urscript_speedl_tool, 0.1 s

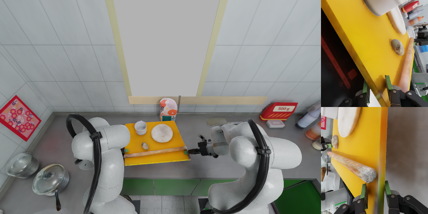R 198 1033 491, -85 51 10, 51 80 32, 34. L -261 1030 504, 86 46 23, 51 -82 -25, 34. Camera 1135, 0 73 68, 100 0 0

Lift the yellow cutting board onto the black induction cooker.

speedl(in_tool([0.033, -0.067, 0.128, -0.01, 0.04, -0.06]), a=5) # right
rq_move(255) # right
speedl(in_tool([0.028, -0.079, -0.121, 0.00, 0.00, 0.00]), a=5) # left
rq_move(254) # left
